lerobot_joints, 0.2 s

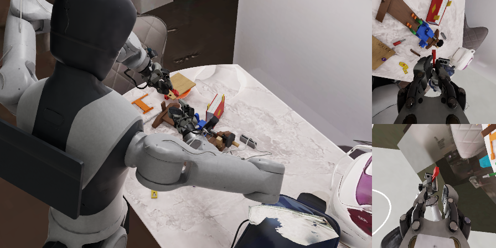R joints -19 -33 -21 -112 95 -43 10, 407 -44 254, 63 76 14, -34 44 -83, 39. L joints -31 -54 28 -111 -115 30 16, 444 12 281, 37 -47 -80, 48 -64 60, 4. Camera -613 -669 1398, 60 35 -72, 50 -87 0
{"right_j1.pos": -18.7, "right_j2.pos": -33.0, "right_j3.pos": -21.2, "right_j4.pos": -111.6, "right_j5.pos": 95.0, "right_j6.pos": -42.6, "right_j7.pos": 9.8, "right_grip.pos": 32, "left_j1.pos": -31.0, "left_j2.pos": -54.0, "left_j3.pos": 28.3, "left_j4.pos": -110.9, "left_j5.pos": -115.0, "left_j6.pos": 29.8, "left_j7.pos": 16.1, "left_grip.pos": 4}

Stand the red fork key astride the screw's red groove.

{"right_j1.pos": -15.5, "right_j2.pos": -29.5, "right_j3.pos": -23.7, "right_j4.pos": -114.7, "right_j5.pos": 82.7, "right_j6.pos": -42.0, "right_j7.pos": 1.5, "right_grip.pos": 33, "left_j1.pos": -31.0, "left_j2.pos": -54.0, "left_j3.pos": 28.3, "left_j4.pos": -110.9, "left_j5.pos": -115.0, "left_j6.pos": 29.8, "left_j7.pos": 16.1, "left_grip.pos": 0}
